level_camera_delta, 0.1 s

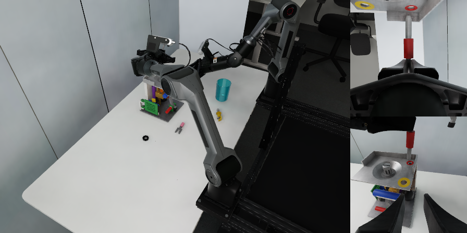R 55 660 1000, -86 43 29, 31 -1 95, 28. L -57 581 1026, 31 26 91, -94 -4 33, 7. Camera 851, 0 69 73, 100 0 0

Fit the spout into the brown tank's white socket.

R500500500500500500499 L495503501501498498493
